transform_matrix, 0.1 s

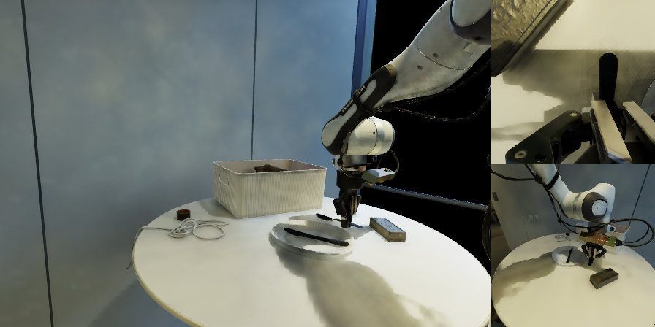R 418 -278 23, -1 2 -100, -1 100 2, 12. Camera 29 492 322, 74 -66 -15, -66 -75 2
matrix: -1.000 -0.013 -0.013 0.418 -0.014 1.000 0.019 -0.278 0.013 0.019 -1.000 0.023; gripper: 0.012

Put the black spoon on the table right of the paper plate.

matrix: -1.000 0.004 0.002 0.416 0.004 1.000 0.006 -0.282 -0.002 0.006 -1.000 0.015; gripper: 0.000
